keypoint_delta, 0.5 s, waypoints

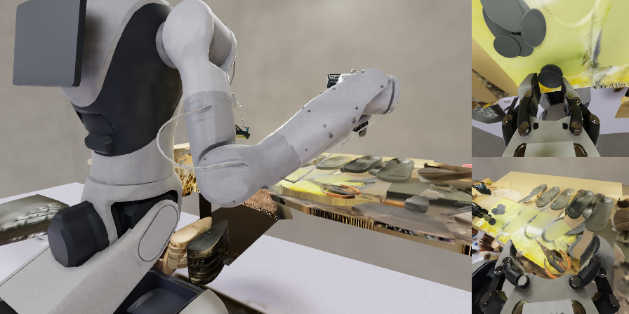R 292 42 718, 17 30 94, 98 5 -19, 126. L -31 191 1005, 11 99 10, 66 1 -75, 41. Camera 235, 0 17 99, 100 1 0

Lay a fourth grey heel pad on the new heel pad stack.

L502514497491499509506500486
